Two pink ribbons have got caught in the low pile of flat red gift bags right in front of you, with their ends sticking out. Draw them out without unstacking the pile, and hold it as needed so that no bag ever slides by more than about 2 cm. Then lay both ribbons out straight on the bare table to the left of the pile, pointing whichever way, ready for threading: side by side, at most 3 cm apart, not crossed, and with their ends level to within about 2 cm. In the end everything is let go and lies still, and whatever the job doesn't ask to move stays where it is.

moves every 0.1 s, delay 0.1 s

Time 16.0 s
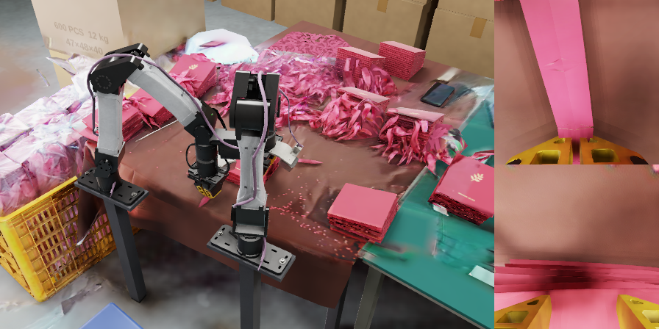C540 R514724515505599509453510412043 L473732493500600501584500446003

R499506497 L477489462
R499506497 L468485450
R499506497 L463481446498497502500
R499505497 L462479447498495502500
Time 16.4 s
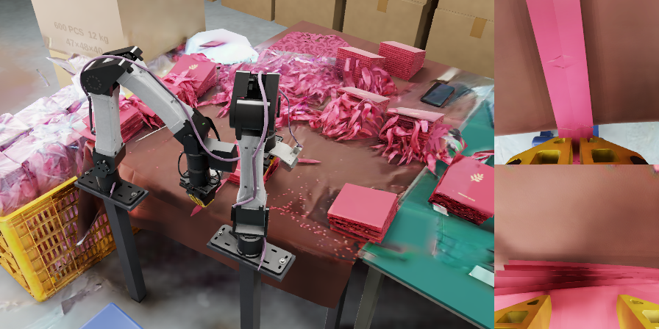C540 R514724515505600509453510412043 L466730480501600502581501441003

R499505497 L463479448498493502500
R499504497 L462480449498492502500
R499504497 L462479449498492502500
R499505496 L464477449498491501500
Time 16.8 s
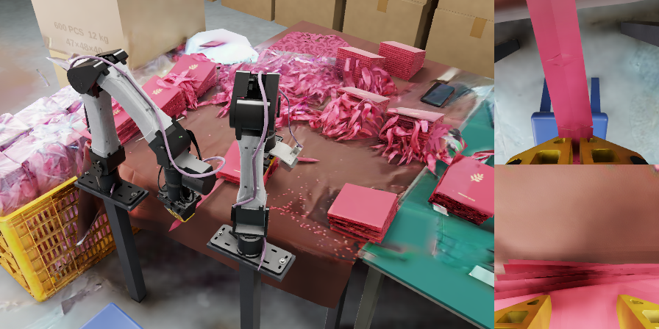C540 R513724515504599509454510412043 L453726462499600504580503440003

R499505496 L476455470497491499500
R500506496 L487434491496491498500
R500506496 L494417513495492498500
R500506496 L494410525496494499500
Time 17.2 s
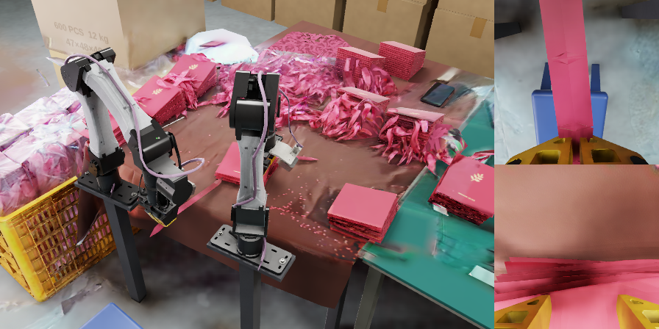C540 R513724516504599509454510412043 L450712457502600501582499443004

R500506496 L490414537498497501500
R500506496 L485419545
R500506495 L483429558503501499500
R501506495 L483436567506502494500
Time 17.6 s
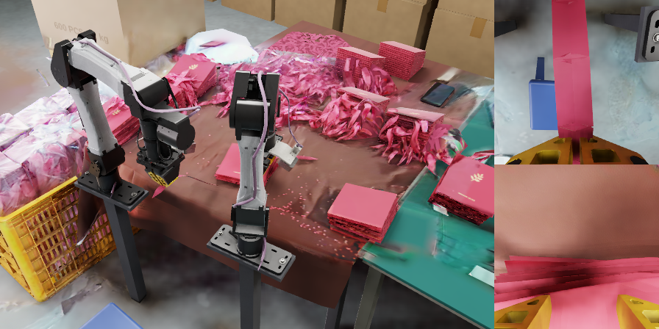C540 R513724516503599510454510412043 L452685469507600496586492449004

R501506495 L483449577508503489500
R501506495 L487456583509504486500
R501506495 L492465586510505484500
R501506495 L496470585511507482500
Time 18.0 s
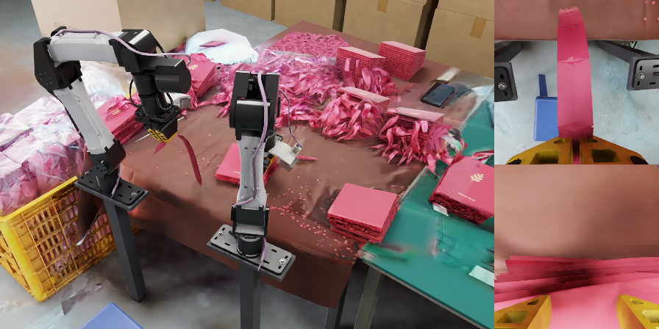C540 R513724516503599510454510412043 L451674492518598500587484454004

R501506495 L500478582511515488500
R501506495 L505484579510522494500
R501506495 L512491576509530501500
R501506495 L518497575508534504500
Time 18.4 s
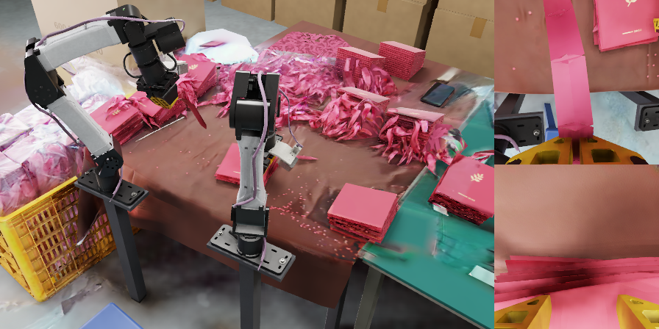C540 R513724516503599510454510412043 L450671521522597507585484450003

R501506495 L519502575508536506500
R501506495 L517502576509535505500
R501506495 L515499577510533504500
R501506495 L515500579510531505500
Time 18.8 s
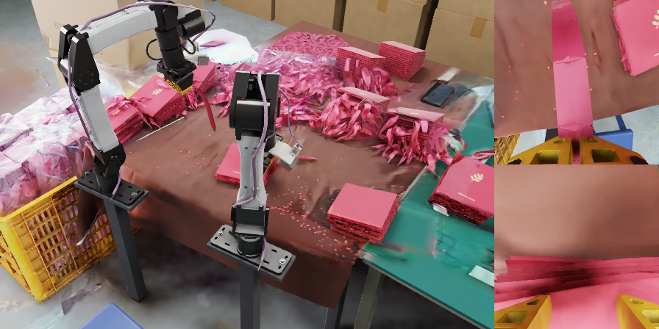C540 R513724516504599510454510412043 L456676546512599504569494428004

R501506495 L512500569510526505500
R501506495 L509499559509522505500
R501506495 L503494535508516503500
R501506495 L500489518507510501500
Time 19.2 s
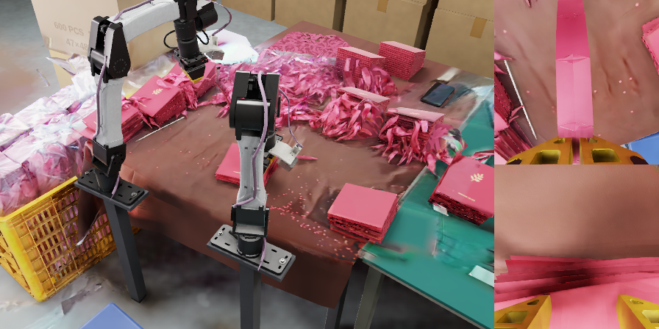C540 R513724516504599510454510412043 L461680566507600507552502415004

R501506495 L497488505505505500500
R501506495 L497488503504503499500
R501506495 L498488503504501498500
R501506495 L498488503503500498500
